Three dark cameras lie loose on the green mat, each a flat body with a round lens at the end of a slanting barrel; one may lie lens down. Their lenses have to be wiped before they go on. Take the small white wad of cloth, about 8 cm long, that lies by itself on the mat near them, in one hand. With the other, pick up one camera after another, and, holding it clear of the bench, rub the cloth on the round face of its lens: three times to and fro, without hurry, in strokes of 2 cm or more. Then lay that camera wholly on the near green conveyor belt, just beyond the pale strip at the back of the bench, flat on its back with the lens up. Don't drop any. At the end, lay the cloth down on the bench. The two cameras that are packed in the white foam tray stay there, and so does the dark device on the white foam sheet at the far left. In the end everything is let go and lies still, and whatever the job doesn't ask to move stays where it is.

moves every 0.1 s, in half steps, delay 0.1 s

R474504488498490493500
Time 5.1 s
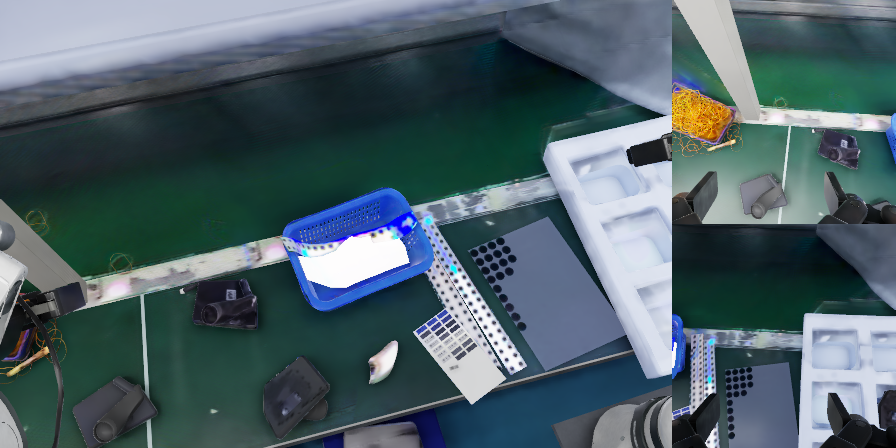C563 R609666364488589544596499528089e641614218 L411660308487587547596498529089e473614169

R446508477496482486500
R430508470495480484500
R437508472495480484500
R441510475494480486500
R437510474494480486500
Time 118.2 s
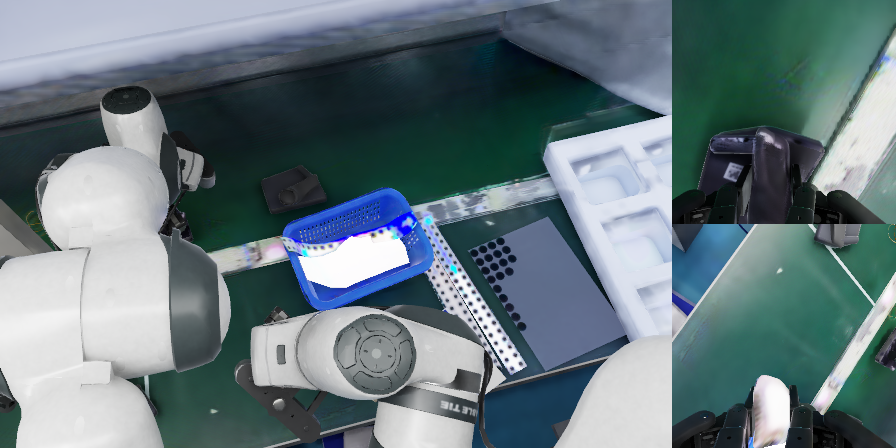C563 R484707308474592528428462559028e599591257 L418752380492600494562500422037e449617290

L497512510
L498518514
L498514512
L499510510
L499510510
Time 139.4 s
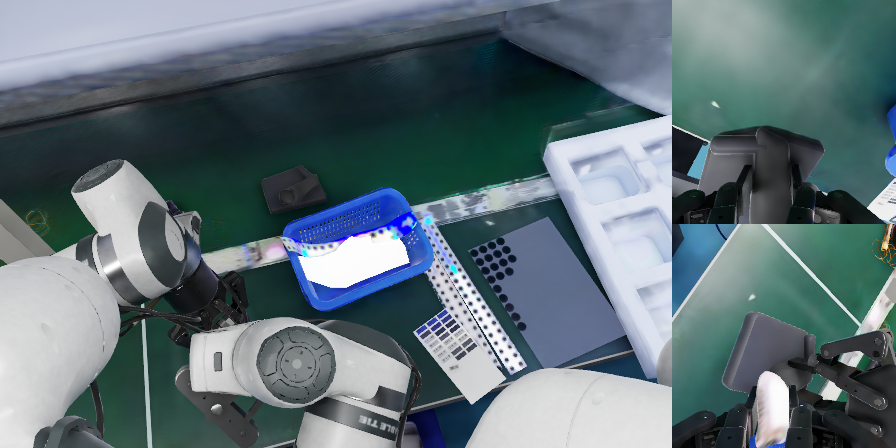C563 R465713307472592528430461560027e581600253 L459727316533590470566501575037e446588245

hold
hold
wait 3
R506500502
R509500505
R517500514
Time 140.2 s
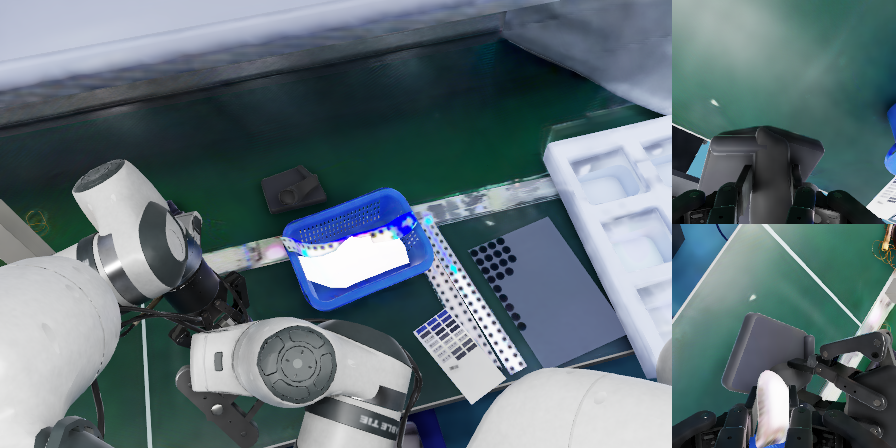C563 R465713307472592527430461560027e582600254 L459727316533589470566501575037e446588245

R523500522
R529502528 L494502498
R530502526 L494502498
R524502518 L496502499
R517502512
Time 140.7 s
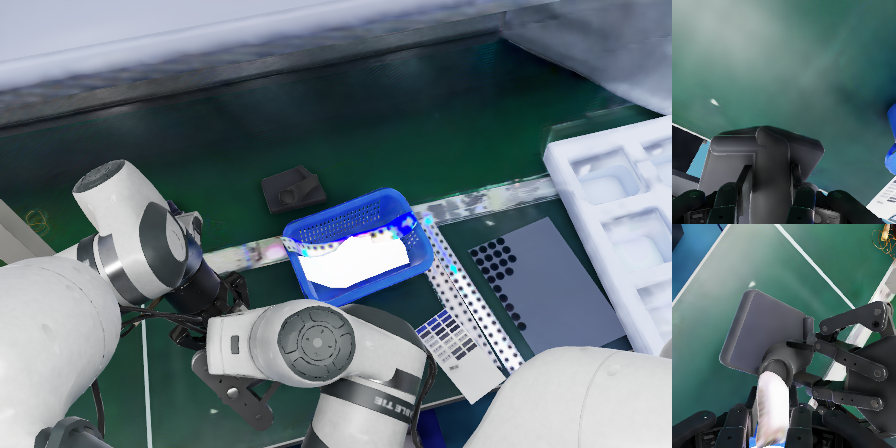C563 R470713312472592527430461560027e584598256 L459727315533589470566501575037e446588245

R506502500
R496504493
R486506483
R478510476
R473508471 L503498503
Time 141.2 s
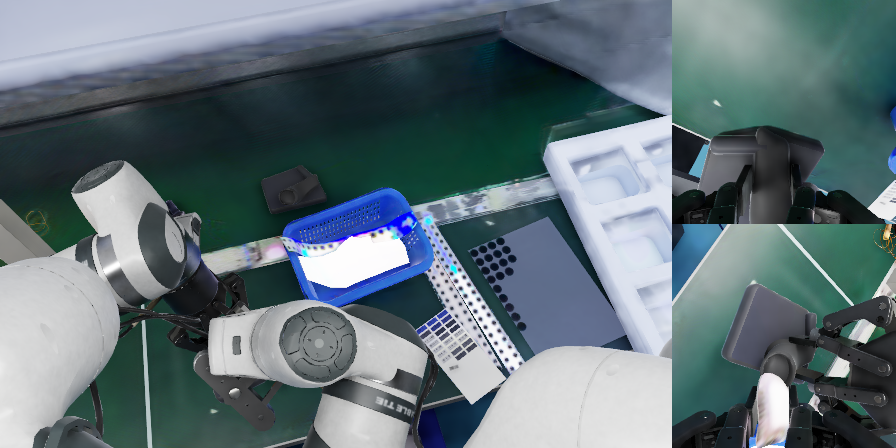C563 R469714311472592528430461560027e583598256 L459727315533590470567501575037e446588245

R474504469 L505496504
R481500473 L507494504
R489500480 L507494504
R502500494 L506496502
R508500500 L504498501
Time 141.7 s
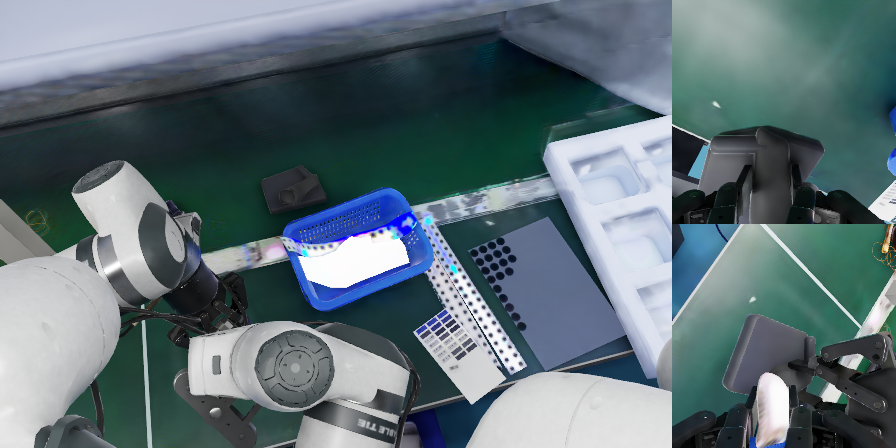C563 R465714306472592528430461560027e581600253 L459727316533590470567501575037e446588245

R519500514
R526498523
R532500531 L495502494
R536502534 L494502494
R525500520 L496500499
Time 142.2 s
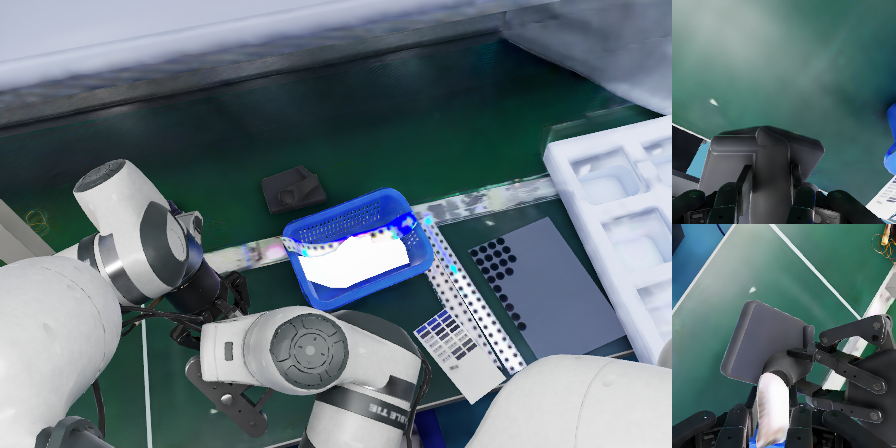C563 R469713311472592527430461560027e583598255 L459727316533589470566501575037e446588245

R517500512
R504504499
R497506495
R486508485
R478508476
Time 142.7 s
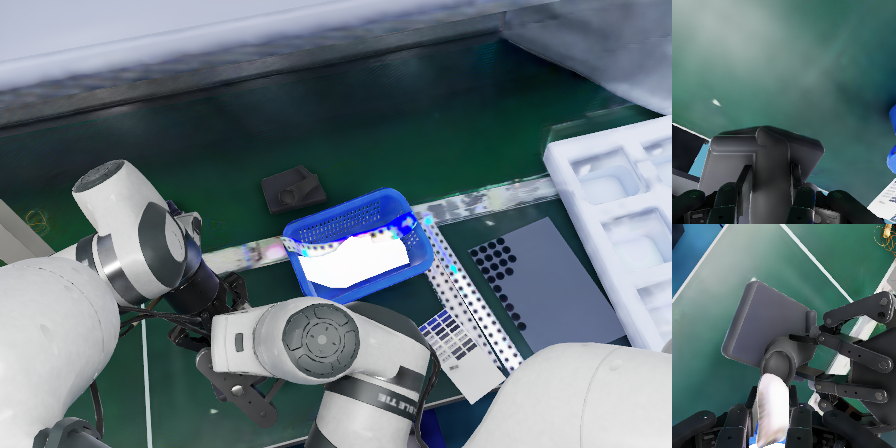C563 R470713312472592527430461560027e584598256 L459727315533589470567501574037e446588245

R475506467 L505500504
R475504465 L508498502
R483502474 L507496504
R489500482 L507496504
R500500494 L505496504
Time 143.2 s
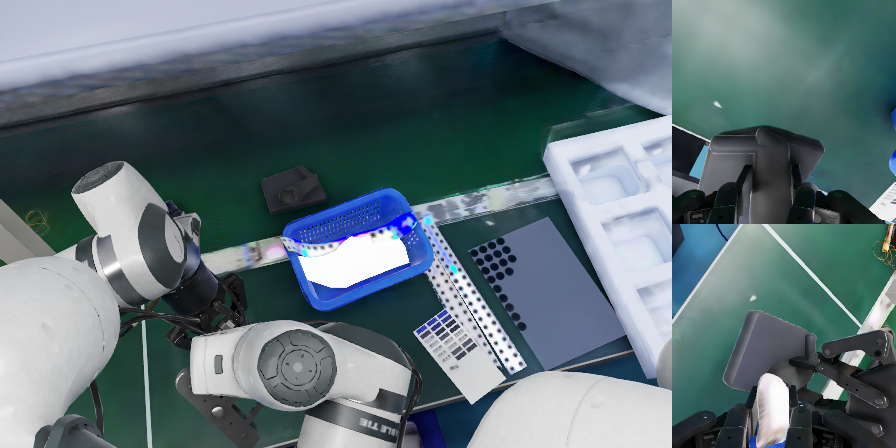C563 R465714307472592528430461560027e581600253 L458727315532590470567501575037e446588245

R506500500 L504498501
R519500514
R526500523 L497500495
R532500531 L495502494
R534502533 L494502494
